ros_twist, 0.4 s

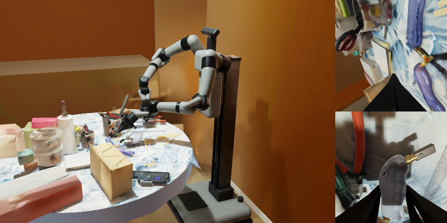R 377 -133 51, 0 0 -100, 9 100 0, 39. L 612 115 101, 80 10 -60, -60 6 -80, 0. Camera 908 1767 825, -32 -88 -34, -94 34 0

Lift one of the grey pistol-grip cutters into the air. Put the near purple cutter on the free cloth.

right_twist: {linear: {x: 0.000, y: 0.000, z: 0.000}, angular: {x: 0.00, y: 0.00, z: 0.00}}
right_gripper: {position: 0.000}
left_twist: {linear: {x: -0.003, y: 0.035, z: -0.008}, angular: {x: -0.30, y: 0.23, z: 0.14}}
left_gripper: {position: 0.058}
